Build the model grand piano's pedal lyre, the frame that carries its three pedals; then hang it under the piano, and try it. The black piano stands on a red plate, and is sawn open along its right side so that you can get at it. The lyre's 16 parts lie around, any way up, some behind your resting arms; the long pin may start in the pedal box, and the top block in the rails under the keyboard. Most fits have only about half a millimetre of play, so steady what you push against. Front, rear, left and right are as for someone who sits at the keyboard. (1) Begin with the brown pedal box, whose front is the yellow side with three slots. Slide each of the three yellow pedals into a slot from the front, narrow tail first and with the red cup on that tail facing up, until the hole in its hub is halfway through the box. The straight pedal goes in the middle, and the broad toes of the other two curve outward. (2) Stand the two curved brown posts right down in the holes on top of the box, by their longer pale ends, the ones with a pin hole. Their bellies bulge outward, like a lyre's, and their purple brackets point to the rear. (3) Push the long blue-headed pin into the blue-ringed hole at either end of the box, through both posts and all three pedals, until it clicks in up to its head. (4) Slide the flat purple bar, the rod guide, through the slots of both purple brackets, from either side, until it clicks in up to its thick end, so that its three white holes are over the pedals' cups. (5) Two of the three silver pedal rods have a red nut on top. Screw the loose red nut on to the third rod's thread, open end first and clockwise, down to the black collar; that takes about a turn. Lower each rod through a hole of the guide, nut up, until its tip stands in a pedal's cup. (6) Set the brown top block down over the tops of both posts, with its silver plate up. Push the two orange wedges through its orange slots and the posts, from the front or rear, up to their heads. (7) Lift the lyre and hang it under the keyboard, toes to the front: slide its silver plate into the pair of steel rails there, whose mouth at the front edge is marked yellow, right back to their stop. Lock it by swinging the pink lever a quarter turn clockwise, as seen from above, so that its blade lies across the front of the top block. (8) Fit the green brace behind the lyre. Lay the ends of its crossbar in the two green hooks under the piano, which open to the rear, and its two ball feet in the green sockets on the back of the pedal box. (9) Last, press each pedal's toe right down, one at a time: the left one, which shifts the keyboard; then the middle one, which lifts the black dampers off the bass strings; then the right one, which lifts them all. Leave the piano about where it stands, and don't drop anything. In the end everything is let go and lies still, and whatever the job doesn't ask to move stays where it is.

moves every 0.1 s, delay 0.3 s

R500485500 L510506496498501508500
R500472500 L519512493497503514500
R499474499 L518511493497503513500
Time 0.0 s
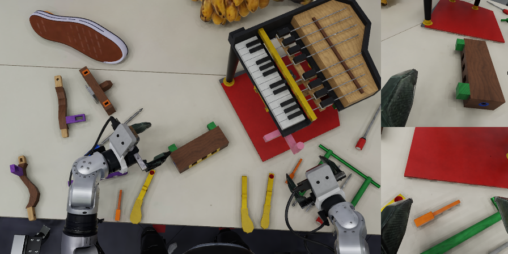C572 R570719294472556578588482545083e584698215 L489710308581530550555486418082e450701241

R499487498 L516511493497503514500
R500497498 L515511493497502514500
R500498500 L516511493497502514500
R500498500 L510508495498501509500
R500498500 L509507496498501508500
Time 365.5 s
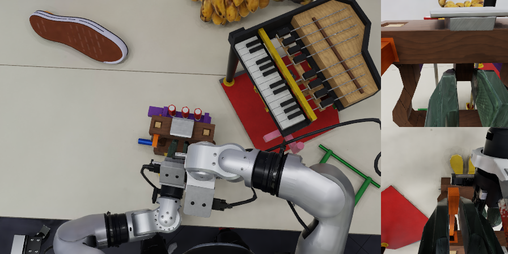C572 R510696285501600508401500513009e552638266 L500702308517499599599500483014e449692251

R501499507502503501492
R501499507503503501492
R501499507503503501492
R501499507502503501492
R501499507502503500492
R501499507502503500492
R501499506502503500492
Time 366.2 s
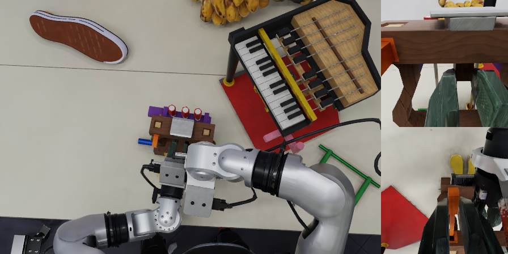C572 R510696285501600508401500513009e552638266 L500702308517499599599500483014e449692251

R500498505502503500492
R500498505502503500492
R500497506502503501492
R500497506502502501492
R500498506502502501492
R500498506502502501492
R500498506503503501492
R500498505502502501492
R500498505502502501492
R500498505
R500498505
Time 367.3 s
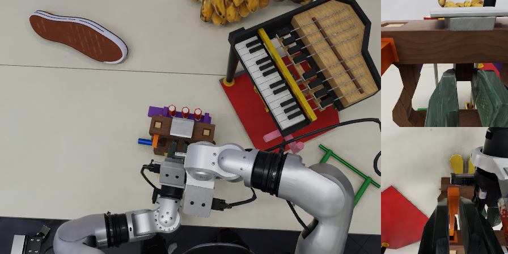C572 R510696286501600509401500514009e552638266 L500702308517499599599500483014e449692251

R500498505
hold
R499501497
R499501497
R499501498
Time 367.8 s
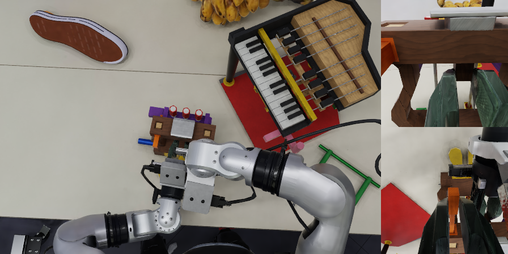C572 R510695288500599511401499517009e552638266 L501702308518500598598499482014e449692251

R500501498
hold
R500499502498500500492
R501498505497499500492
R501498509
R501499509
R500499508
R501499509
R501500510
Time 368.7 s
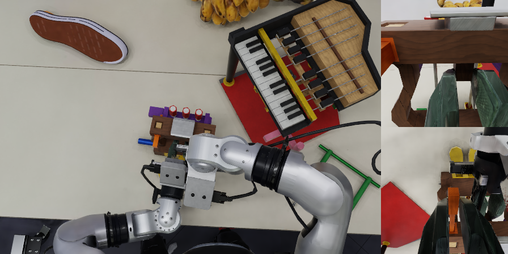C572 R510695289501600508401499516010e552640267 L501702308518499598598500482014e449692251

R501500510e495498499
R501500507e495497498
R501500504
R501500503
R501500503
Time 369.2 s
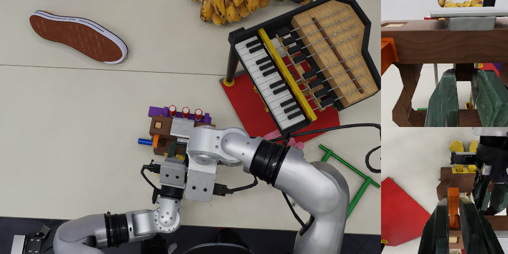C572 R511695292501600508401500514010e551640268 L500702308517499599599500483014e449692251

R500500503
R500500503
R501500502
hold
hold
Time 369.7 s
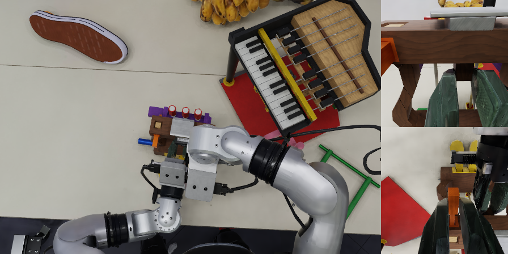C572 R511695293501600508401499515009e551640267 L500702308517499599599500483014e449692251

hold
R500500503501500499492
R501500506503501499492
R501500510503501499492 L501500500
R502500511 L501500499501501500490
R501499509
R501499507 L502500499502501500490
R501499508 L502500499502502499490
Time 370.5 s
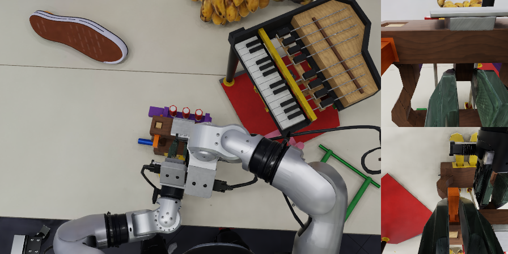C572 R511695295501599510401499517009e550640268 L501702308517499598598500483014e449692251

R501499510 L503500498502502499490
R502499508 L504500498
R502499507 L504500498
R501499505 L504500497
R501499505 L504500497
